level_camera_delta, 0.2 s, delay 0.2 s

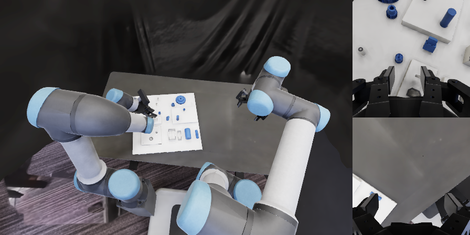R 326 774 459, -2 100 0, 67 1 -74, 85. L -120 1017 593, 56 81 17, 44 -12 -89, 35. Camera 1080, 1 87 48, 100 -1 0

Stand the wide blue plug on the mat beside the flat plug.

L511501494507516495501
